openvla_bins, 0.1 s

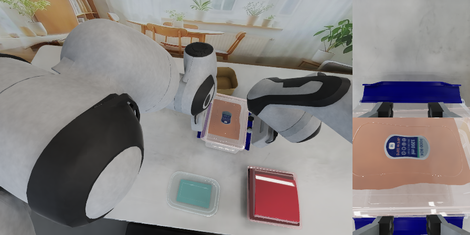R 256 21 777, -37 37 85, 27 -84 47, 33. L 95 -20 786, 14 52 84, 25 -84 48, 35. Camera 768, 1 -49 -87

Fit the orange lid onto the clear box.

129 128 128 128 128 128 113 129 128 129 128 128 128 115
